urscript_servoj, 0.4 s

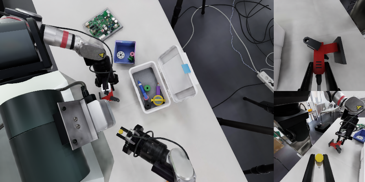R joints -66 -63 98 -104 26 -48 -29, 96 -61 225, -60 73 -33, 80 56 -20, 18. L joints 1 43 -26 -98 -104 -57 11, 105 171 55, -14 -62 -77, -98 21 0, 26. Camera 182 -23 918, 6 14 -99, 91 -40 0
servoj([-1.1484, -1.1030, 1.7066, -1.8207, 0.4542, -0.8384, -0.5132]) # right
rq_move(203) # right
servoj([0.0093, 0.7504, -0.4590, -1.7146, -1.8093, -1.0011, 0.2003]) # left
rq_move(179) # left

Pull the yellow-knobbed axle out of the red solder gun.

rq_move(255) # right
servoj([0.0031, 0.7359, -0.4650, -1.6795, -1.8055, -0.9940, 0.2260]) # left
rq_move(255) # left
